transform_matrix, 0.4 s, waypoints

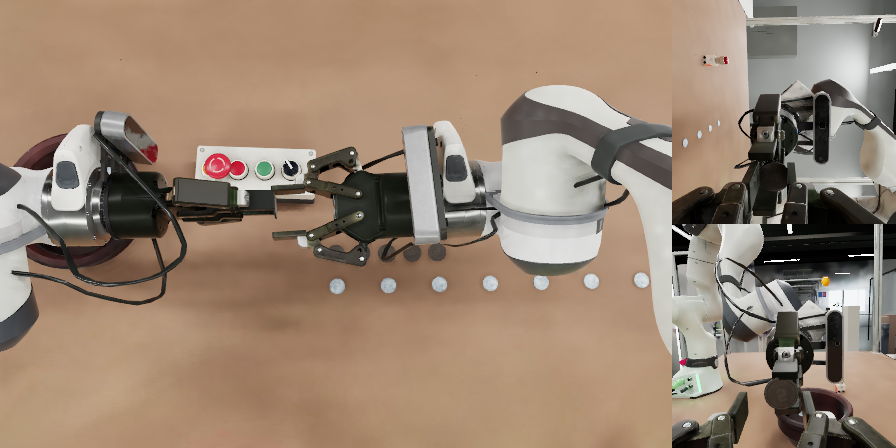R 399 -61 254, -8 100 -1, 100 8 0, 50. L 407 -43 263, 4 -100 1, -1 1 100, 27. Camera 267 -113 892, 18 -2 -98, 2 -100 2
right matrix: 0.002 0.997 -0.079 0.399 0.009 0.079 0.997 -0.061 1.000 -0.002 -0.009 0.254; gripper: 0.050
left matrix: 0.999 -0.006 0.037 0.407 0.037 0.007 -0.999 -0.043 0.006 1.000 0.007 0.263; gripper: 0.027

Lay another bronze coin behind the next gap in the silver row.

right matrix: -0.003 0.997 -0.073 0.403 0.005 0.073 0.997 -0.062 1.000 0.003 -0.005 0.257
left matrix: 0.999 -0.003 0.036 0.405 0.036 -0.002 -0.999 -0.043 0.003 1.000 -0.002 0.258; gripper: 0.000
